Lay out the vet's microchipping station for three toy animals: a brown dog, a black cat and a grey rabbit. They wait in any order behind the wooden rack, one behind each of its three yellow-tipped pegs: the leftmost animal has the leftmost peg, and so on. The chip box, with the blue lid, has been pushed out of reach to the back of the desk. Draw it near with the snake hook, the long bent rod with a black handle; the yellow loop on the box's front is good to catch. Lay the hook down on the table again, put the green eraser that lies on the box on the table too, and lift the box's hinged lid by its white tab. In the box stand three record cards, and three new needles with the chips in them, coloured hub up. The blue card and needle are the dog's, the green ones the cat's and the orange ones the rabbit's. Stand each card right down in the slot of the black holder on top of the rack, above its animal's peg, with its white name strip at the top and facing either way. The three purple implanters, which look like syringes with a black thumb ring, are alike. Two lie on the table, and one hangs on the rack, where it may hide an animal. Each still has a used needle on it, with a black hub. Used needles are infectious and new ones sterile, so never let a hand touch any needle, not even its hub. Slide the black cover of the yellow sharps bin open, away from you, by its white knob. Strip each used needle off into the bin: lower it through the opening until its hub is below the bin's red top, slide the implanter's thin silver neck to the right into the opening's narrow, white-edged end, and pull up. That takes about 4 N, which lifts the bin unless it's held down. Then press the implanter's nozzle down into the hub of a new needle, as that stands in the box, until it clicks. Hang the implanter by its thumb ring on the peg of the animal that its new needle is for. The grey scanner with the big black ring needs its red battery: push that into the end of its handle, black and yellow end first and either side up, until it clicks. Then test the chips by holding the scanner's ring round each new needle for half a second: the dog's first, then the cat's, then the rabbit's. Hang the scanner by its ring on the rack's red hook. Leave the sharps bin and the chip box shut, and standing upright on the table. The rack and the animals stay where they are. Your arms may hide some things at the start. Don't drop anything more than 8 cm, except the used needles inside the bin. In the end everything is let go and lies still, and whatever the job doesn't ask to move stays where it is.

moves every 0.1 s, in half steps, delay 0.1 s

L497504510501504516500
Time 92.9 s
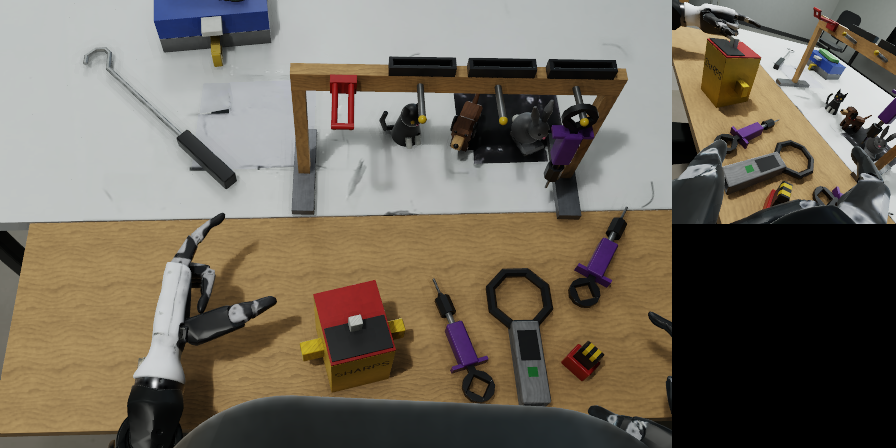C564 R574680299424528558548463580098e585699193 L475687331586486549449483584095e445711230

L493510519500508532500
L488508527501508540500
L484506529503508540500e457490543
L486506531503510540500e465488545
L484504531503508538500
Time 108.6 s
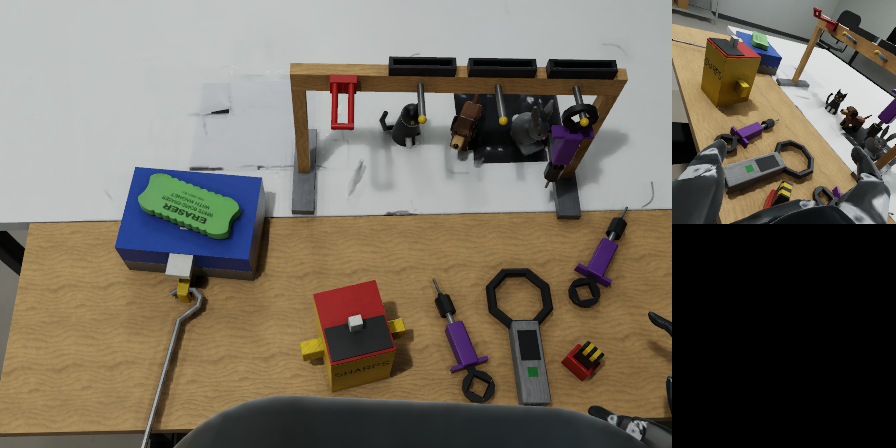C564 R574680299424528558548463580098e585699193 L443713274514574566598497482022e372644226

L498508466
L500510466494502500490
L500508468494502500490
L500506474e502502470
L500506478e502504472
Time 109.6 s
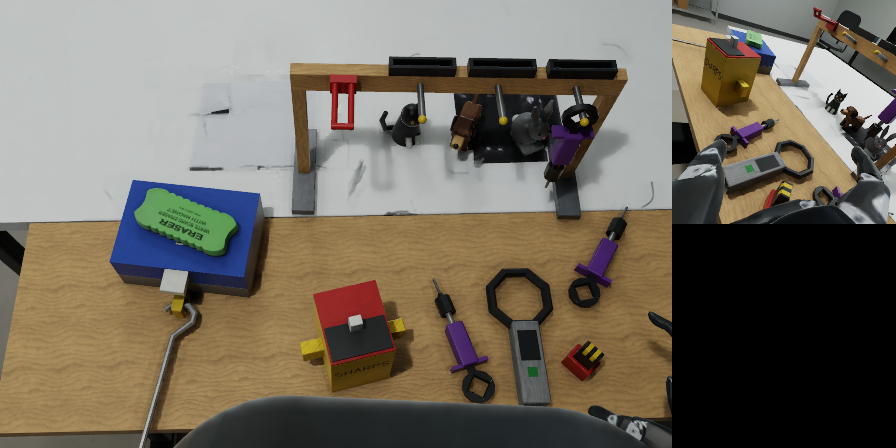C564 R574680299424528558548463580098e585699193 L442714269514575565598497482022e372644219

L501504492
L502504494
L502504494
L502502496
hold
hold
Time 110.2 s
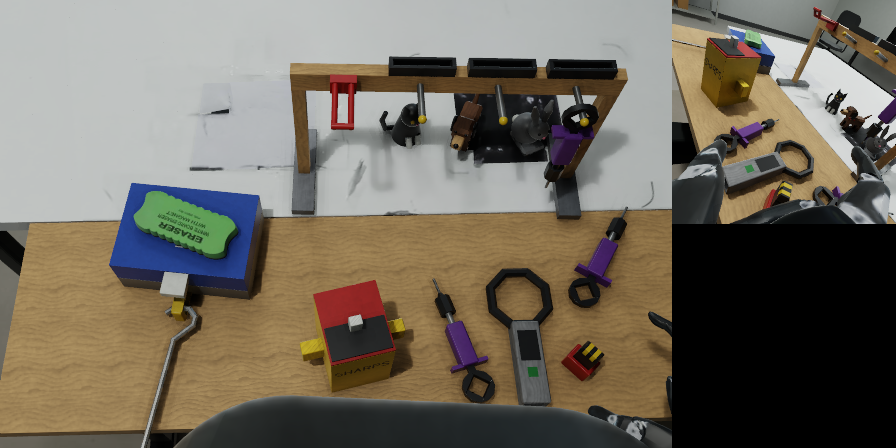C564 R574680299424528558548463580098e585699193 L442714268514575564598497482022e372645219

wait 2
L503502520
L507504540498500498490
L532496530500502496490
L553484514506502496490e511544489
L541458487507504489490e504506476
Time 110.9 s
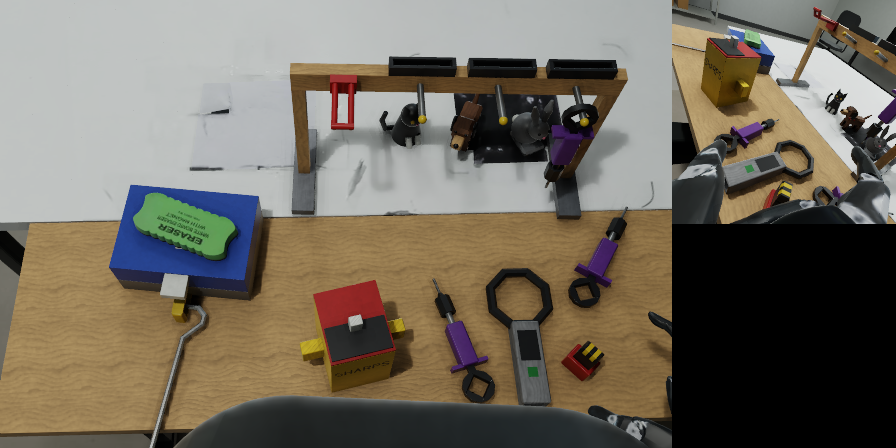C564 R574680299424528558548463580098e585699193 L447715269516578561598497479022e372645220

L514438471507504483490
L474430476503494484490
L447428494501484488490
L437448522500476494490e493428484
L437470540498474500490e499456482
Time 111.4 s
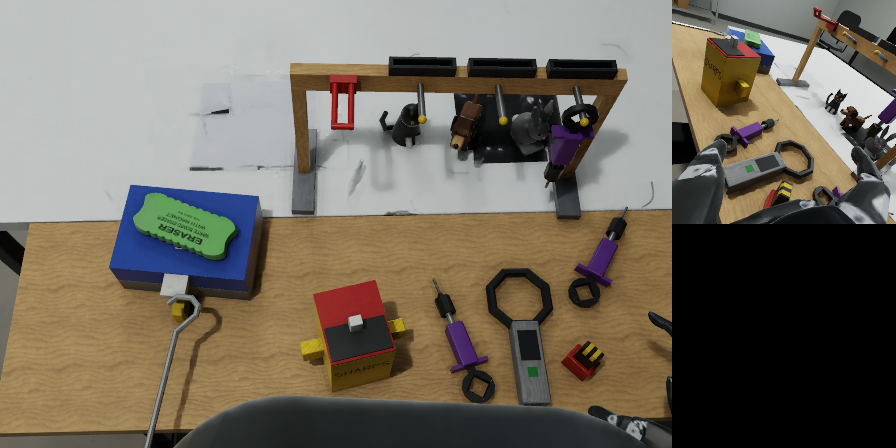C564 R574680299424528558548463580098e585699193 L444700267522573565597483485022e371638216

L451484540498474500490
L457496543498478500490
L458496563500480502490
L455496575504480504490e502520494
L458496583506484506490e503534490
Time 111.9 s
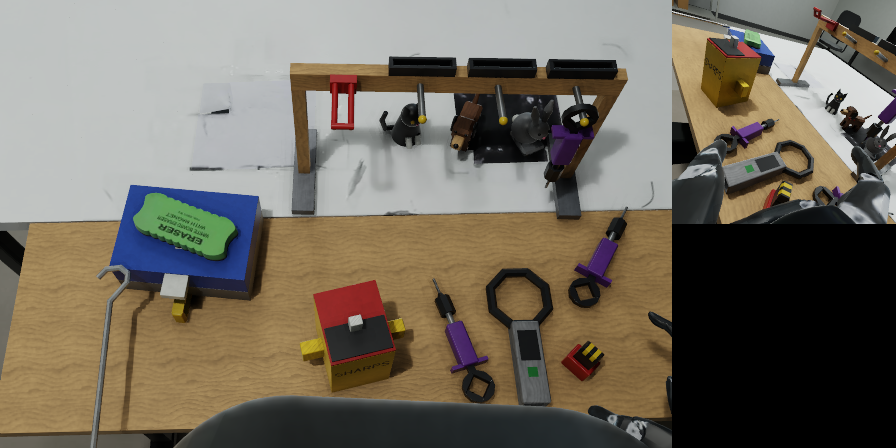C564 R574680299424528558548463580098e585699193 L433699278510576565599484503022e371635215

L461502579504486502490
L465508573502488502490
L464502585508492503490
L464502589508496505490e506550522
L464504589508496505490e506552526
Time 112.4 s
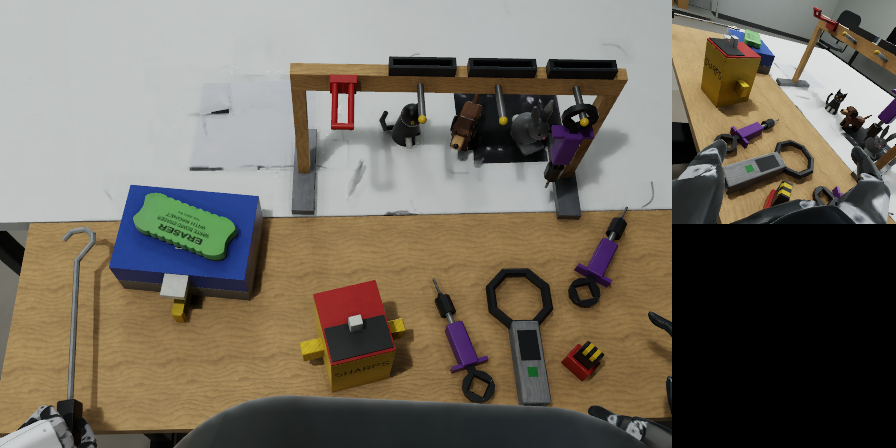C564 R574680299424528558548463580098e585699193 L425704291504578563599488509022e372642217

L464504591508498503490
L468508588508502503490
L466508591508502505490
L468508588508504505490
L473506580508506503490
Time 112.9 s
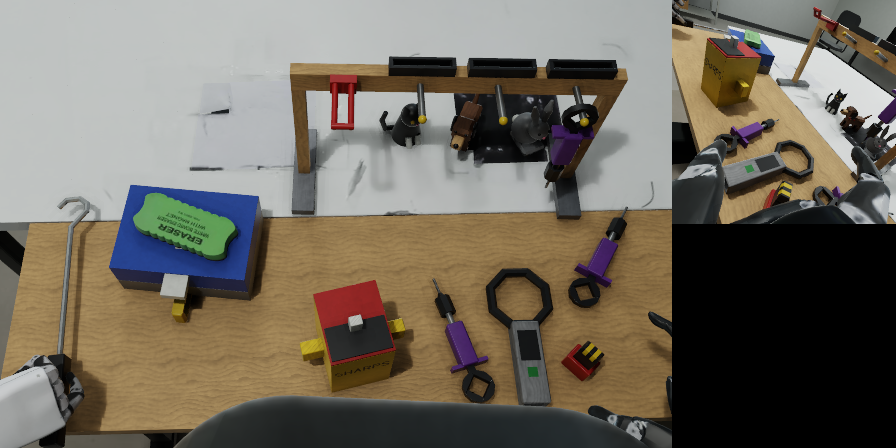C564 R574680299424528558548463580098e585699193 L417710306502578562600493505022e374652225

L477502572508506503490
L482500563508504503490
L487496549508502501490
L491496541508502499490
L492500533506502502490
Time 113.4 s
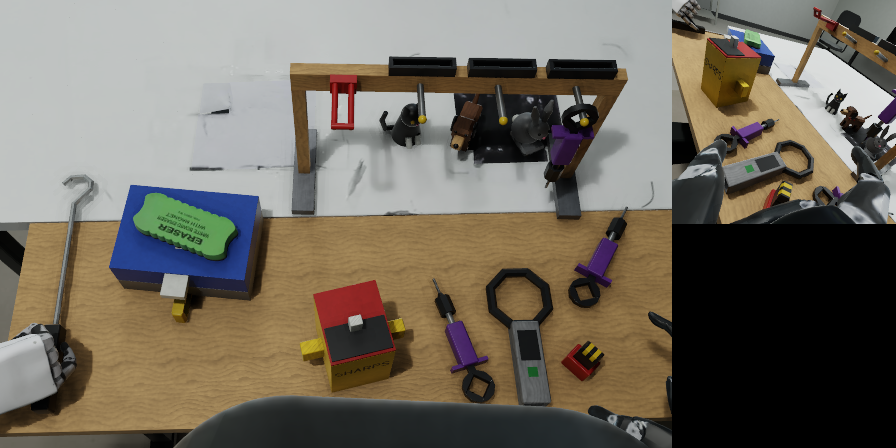C564 R574680299424528558548463580098e585699193 L414714315505578563600494499022e376657233

L492502531e504500526
L492498529506500500490e502498524
L492494529506500502490
L488498527506498502490
L490502527506500502490
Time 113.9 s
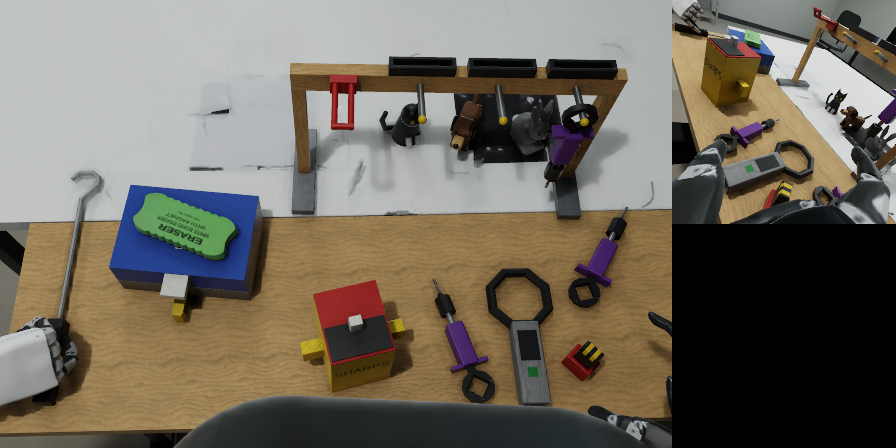C564 R574680299424528558548463580098e585699193 L413716318506577563600495497022e376658237

L491502521
L491500517502496502525
L493500513502496502525
L493500511502496502518
L495496512504498502505
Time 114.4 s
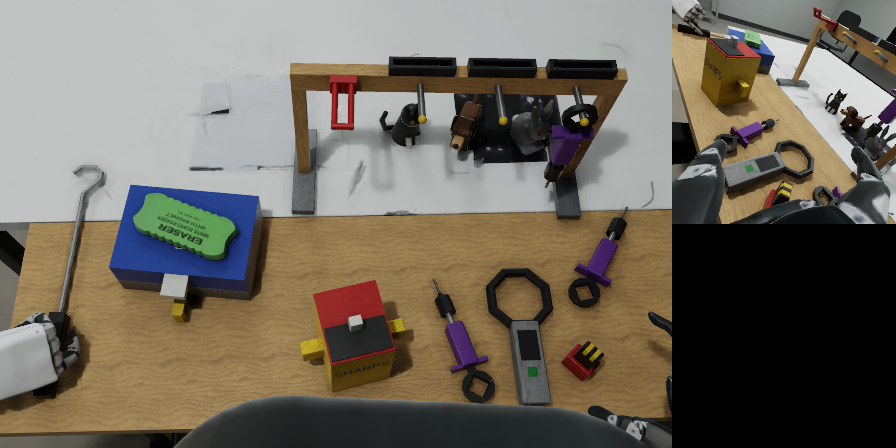C564 R574680299424528558548463580098e585699193 L412717319507577564600495496035e377660238

L493494513
L497494510
L498494506
L498496504
L498498502
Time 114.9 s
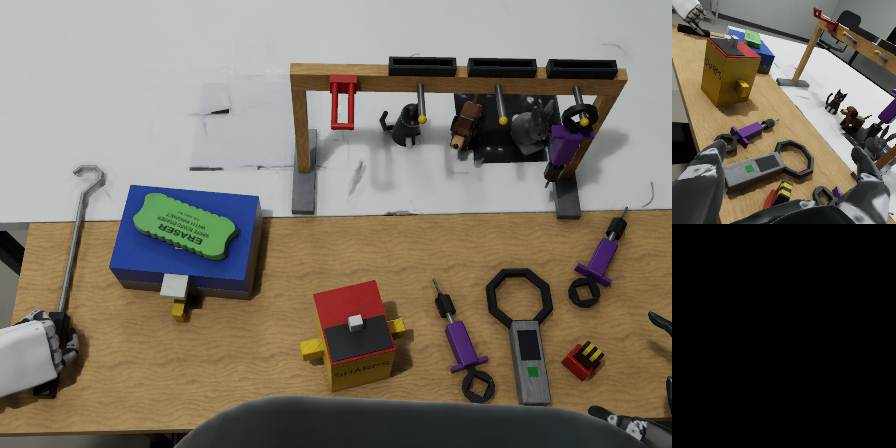C564 R574680299424528558548463580098e585699193 L412717320505576564600496497035e377659239

hold
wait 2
L502470494498496498505
L503440490496494498505
L514434499489488493508
L521450509483482491508
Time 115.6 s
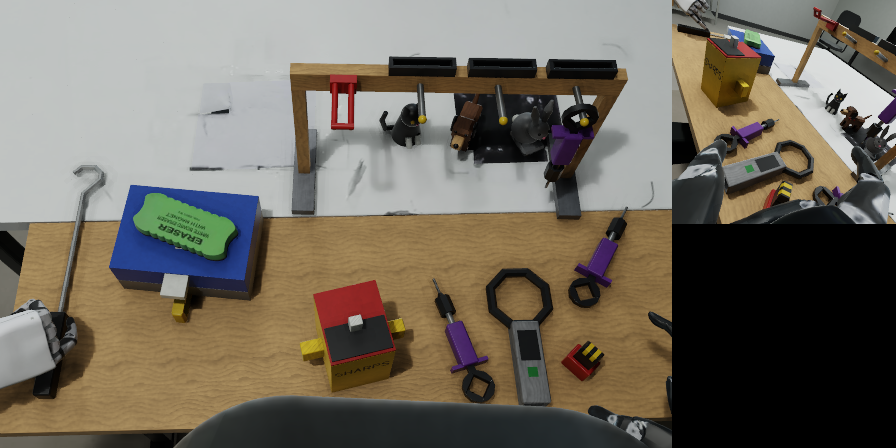C564 R574680299424528558548463580098e585699193 L413708321504577563600492503038e376655239

L537460519479478487511e494466522
L548462529479476483509e496472534
L546458533479476485511
L545456537481476483509
L548460533481478483511
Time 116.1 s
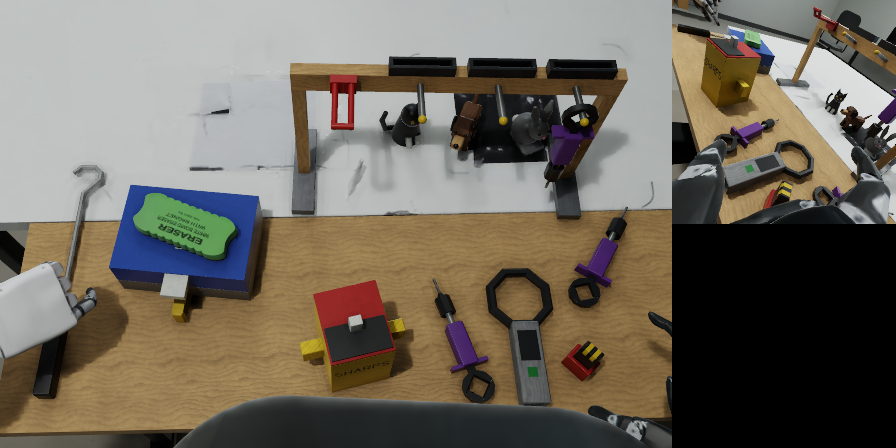C564 R574680299424528558548463580098e585699193 L421701327502589546594483530049e375650244

L550464533481478483509e507484548
L552466530479478483511e508480552
L545462537481476485509
L545456541483476485511
L550468533481476483508
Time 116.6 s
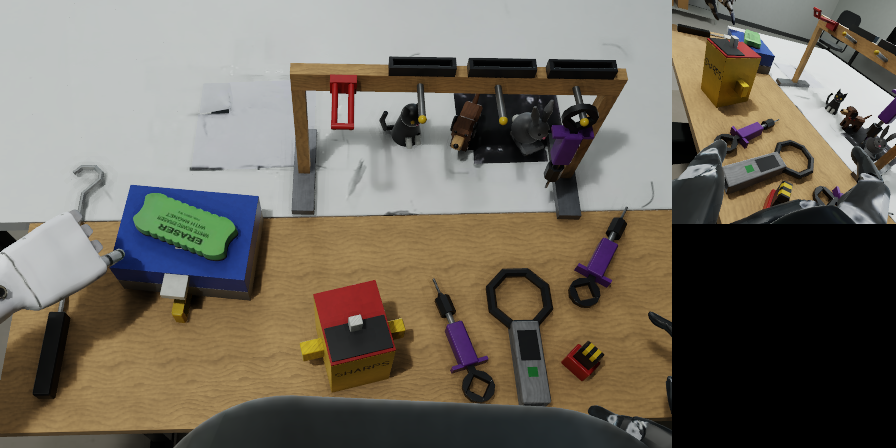C564 R574680299424528558548463580098e585699193 L430695333505596528581480555063e377649253

L550474533479476481509
L550476533479476481507e524504554
L550480533479476483506e528504556
L548482531479478483500
L550486531479478481500
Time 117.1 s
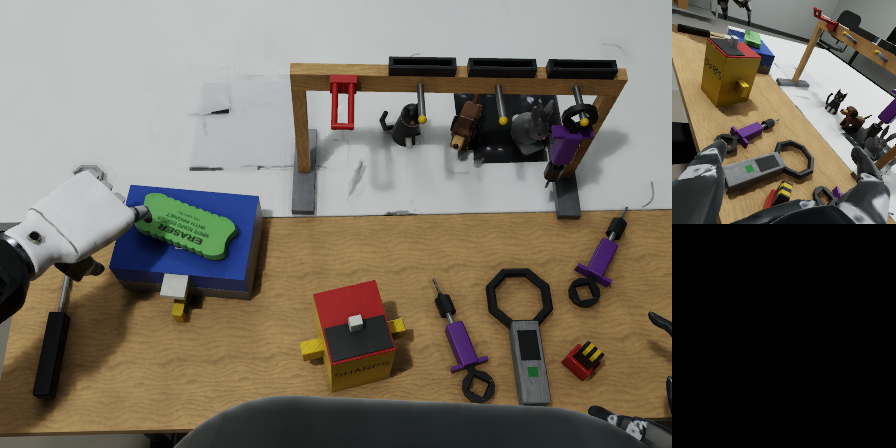C564 R574680299424528558548463580098e585699193 L440691340514598510562483576069e383651264

L548492529477478484500
L535494518485488489500
L533496516487490491500
L527502514483486489500
L529502516483484489500
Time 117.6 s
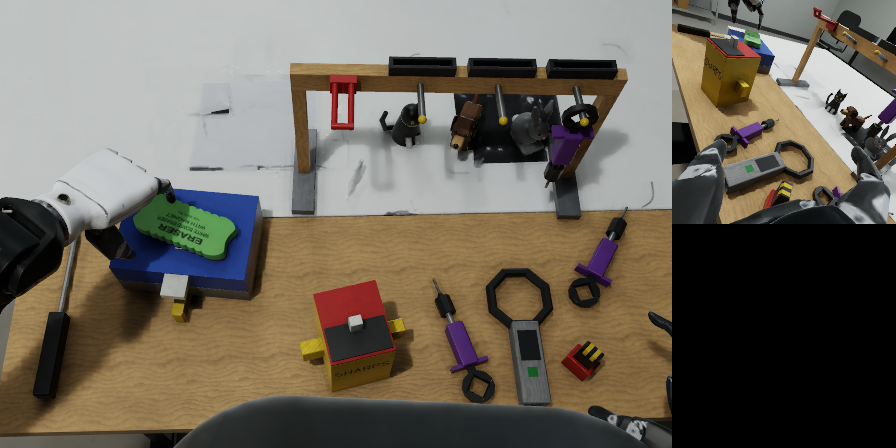C564 R574680299424528558548463580098e585699193 L446691344523597497548491587070e389654273

L523500508491492493500
L521500507494494494500e521524513
L516504505490492495500e523526512
L519508507489492493500
L518514505487492493500
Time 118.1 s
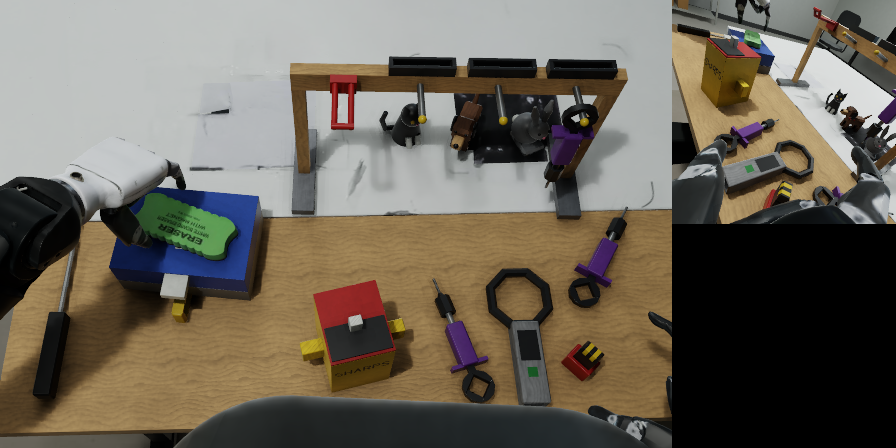C564 R574680299424528558548463580098e585699193 L450690347528596493540495591070e394657277

L517510507487490493500
L514506503492494495500
L512500501e514520505
L506500498e510518499
L506504498
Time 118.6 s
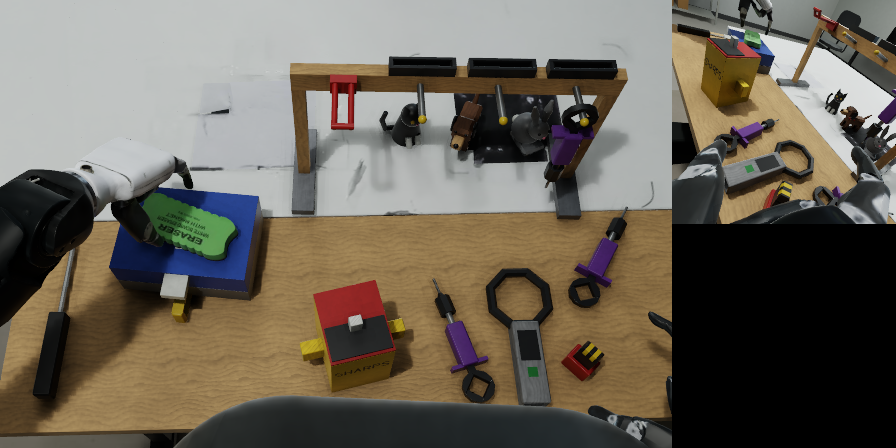C564 R574680299424528558548463580098e585699193 L452690349532594491535497594070e397660279

L503512492
L502508494
L500504496
L500504498
hold
